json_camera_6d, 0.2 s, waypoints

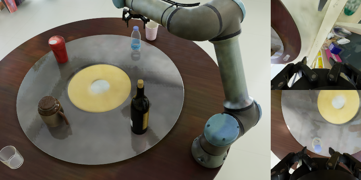R 4 -357 1299, -1 63 78, -100 -7 5, 87. L 1 445 350, -49 57 66, 8 78 -62, 88. Camera 980, 0 -63 -77
{"right": {"position": [0.004, -0.357, 1.299], "rotation": [-0.081, 0.773, -0.630, -0.997, -0.066, 0.047], "gripper": 0.087}, "left": {"position": [0.001, 0.445, 0.350], "rotation": [0.869, 0.252, 0.425, 0.076, 0.781, -0.620], "gripper": 0.088}}

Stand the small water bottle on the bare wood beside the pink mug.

{"right": {"position": [0.004, -0.354, 1.302], "rotation": [-0.081, 0.771, -0.632, -0.997, -0.065, 0.049], "gripper": 0.088}, "left": {"position": [0.001, 0.445, 0.350], "rotation": [0.869, 0.252, 0.425, 0.076, 0.781, -0.620], "gripper": 0.088}}
